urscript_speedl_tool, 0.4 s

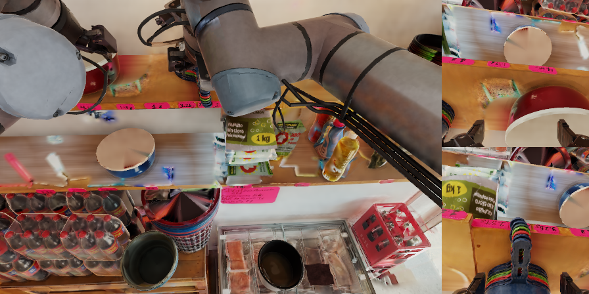R -38 288 505, -10 77 63, -99 0 -16, 87. L -287 251 487, -11 77 63, -99 -1 -16, 88. Camera 744, 1 74 68, 100 -1 0

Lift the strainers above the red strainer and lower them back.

speedl(in_tool([-0.036, -0.003, 0.118, 0.00, -0.01, 0.00]), a=5) # right
rq_move(109) # right
speedl(in_tool([-0.001, 0.001, 0.000, 0.00, 0.00, 0.00]), a=5) # left
rq_move(0) # left
